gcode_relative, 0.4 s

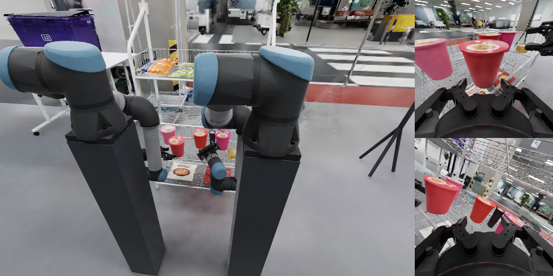R 517 4 -422, 92 37 -15, 40 -80 45, 85. L 508 235 -491, 69 -60 -40, -66 -75 -1, 85. Camera -466 -144 323, 82 12 -57, 14 -99 0

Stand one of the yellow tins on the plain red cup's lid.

T1 G91 G1 X-3.1 Y-14.9 Z-4.6 A6.9 B5.3 C-4.7 S84.9
T2 G91 G1 X-7.3 Y2.4 Z0.5 A-0.1 B0.1 C2.2 S85.0
